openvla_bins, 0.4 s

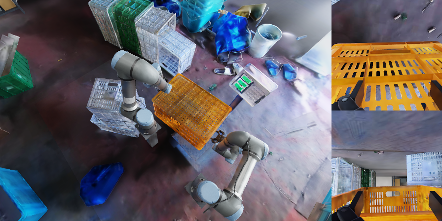R 461 233 1598, -70 -39 59, -65 69 -32, 88. L -20 -206 1508, 20 43 88, 65 -73 21, 88. Camera 1814, 0 -41 -91

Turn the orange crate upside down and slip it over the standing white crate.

100 88 127 128 129 130 255 103 85 129 130 130 131 254
